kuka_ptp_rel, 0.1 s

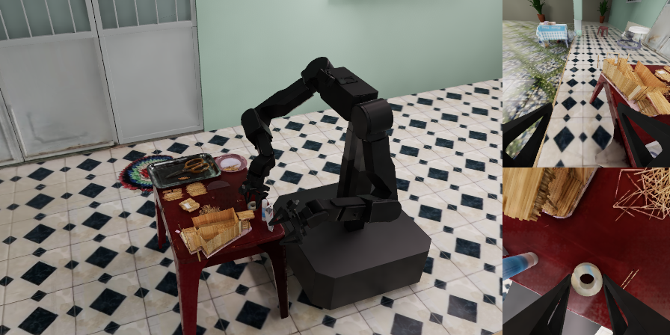R joints -51 13 89 -92 -60 -51 64, 400 26 19, 22 14 -97, 51 -86 0, 49. L joints -6 -17 14 110 23 -7 -39, 422 334 129, 93 -2 -36, -1 -100 3, 99. Camera 910 1424 1223, -28 -78 -56, -94 34 0

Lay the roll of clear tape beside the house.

R: PTP_REL {A1 0.02, A2 -0.23, A3 -0.02, A4 0.19, A5 -0.01, A6 -0.04, A7 -0.03}
R: GRIP(60.4)
